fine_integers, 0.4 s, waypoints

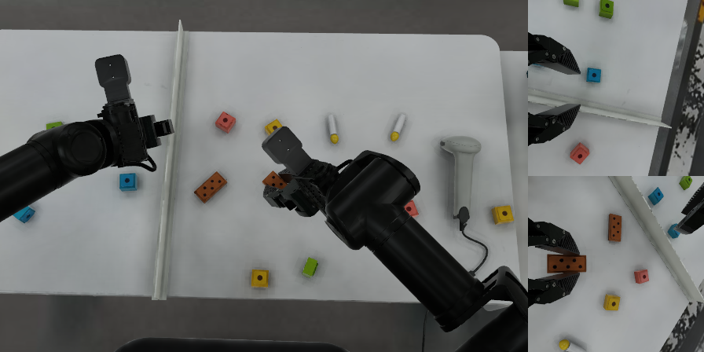R 459 -44 52, 34 36 -87, 74 -67 1, 31. L 554 215 77, 42 6 -91, 24 -97 5, 52. Camera 116 -23 1155, 31 1 -95, 2 -100 0
45880,-4422,5166,-26110,-11572,-6936,3093,55380,21512,7662,-30357,-3853,-6765,5217

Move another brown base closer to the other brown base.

46430,-4431,5168,-26173,-11289,-7017,1906,56410,23730,7445,-30101,-2977,-7423,5152
